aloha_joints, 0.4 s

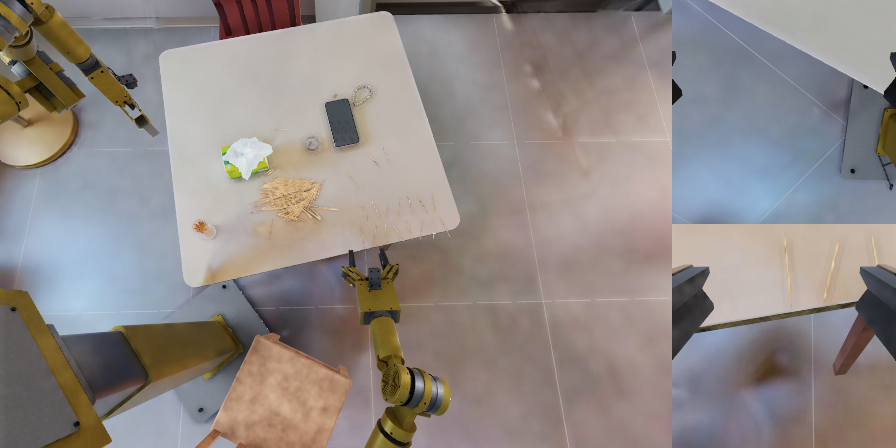R joints -61 57 76 -87 59 69 -29, 595 -155 65, 41 59 -70, 81 -59 -2, 68. L joints 34 50 -63 -114 -76 135 -70, 353 480 134, 1 -2 -100, 2 -100 2, 90. Camera 431 -220 952, 17 19 -97, 78 -63 1
[0.594, 0.868, -1.108, -1.990, -1.335, 2.352, -1.220, 0.99, -1.064, 1.001, 1.323, -1.516, 1.021, 1.197, -0.503, 0.75]

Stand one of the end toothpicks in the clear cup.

[0.591, 0.865, -1.110, -1.987, -1.334, 2.353, -1.214, 0.99, -1.070, 1.060, 1.315, -1.374, 1.091, 1.086, -0.713, 0.77]
